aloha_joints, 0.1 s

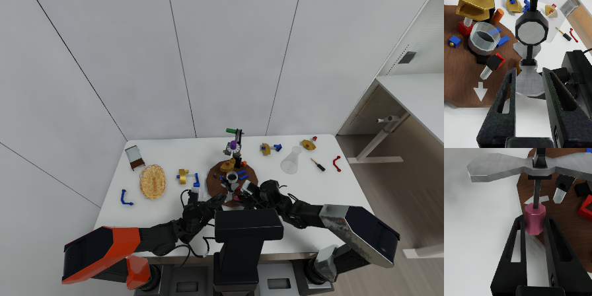R joints 48 90 -38 -20 10 -4, 231 -35 100, 40 74 -54, 85 -51 -7, 16. L joints -67 86 -33 -37 27 -39, 220 28 166, 74 -62 -27, -42 -74 52, 22. Camera -75 21 831, 62 0 -79, -3 -100 -2
[-1.164, 1.507, -0.577, -0.642, 0.466, -0.676, 0.24, 0.843, 1.572, -0.655, -0.357, 0.182, -0.065, 0.17]

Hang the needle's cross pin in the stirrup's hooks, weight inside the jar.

[-1.157, 1.511, -0.582, -0.645, 0.460, -0.676, 0.23, 0.845, 1.574, -0.652, -0.361, 0.180, -0.053, 0.00]
